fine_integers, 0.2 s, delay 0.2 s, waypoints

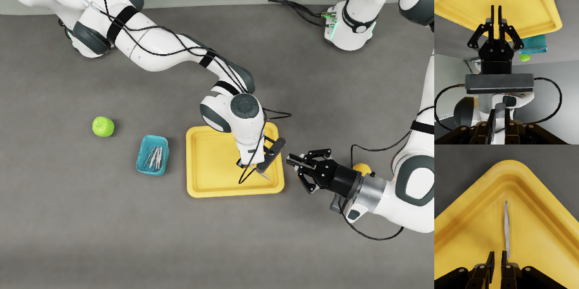R 528 117 45, 9 12 -99, 78 -63 -1, 14. L 593 207 253, -48 -86 -19, 88 -48 -1, 16. Camera 838 36 1053, -34 -4 -94, 0 100 -4
52829,11667,4456,-27652,-13198,-2028,1358,59319,20717,25279,17381,10324,-14450,1555

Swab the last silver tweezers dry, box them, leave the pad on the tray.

53973,11048,3194,-27693,-13358,-2085,1316,59362,20629,25219,17378,10236,-14365,0
